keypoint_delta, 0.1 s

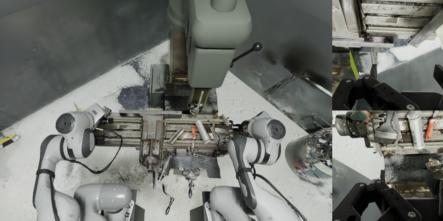R 387 885 425, 0 89 45, -100 -3 5, 64. L -331 855 449, 1 87 49, -100 1 0, 87. Camera 1263, 0 86 51, 100 -1 0

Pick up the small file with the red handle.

R480519511474504492527506491
